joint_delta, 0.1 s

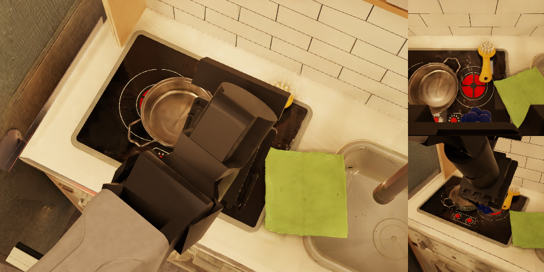R joints -13 65 39 -29 -8 -11, 255 -42 77, 58 1 -82, 1 -100 -1, 39. Camera 75 -113 766, 29 15 -94, 44 -90 0

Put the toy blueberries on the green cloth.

R432570533539460441481
